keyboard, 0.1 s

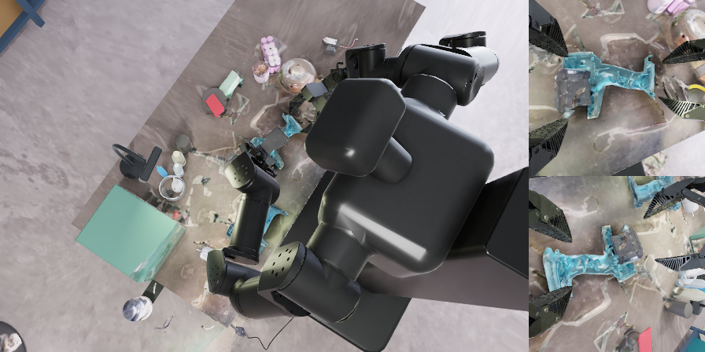R 107 1403 509, -53 79 -31, -50 0 86, 65. L -1 1398 388, 17 93 33, 67 14 -73, 86. Camera 1487, 0 97 23, 100 0 0

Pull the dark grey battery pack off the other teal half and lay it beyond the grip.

R> x1 L> w1
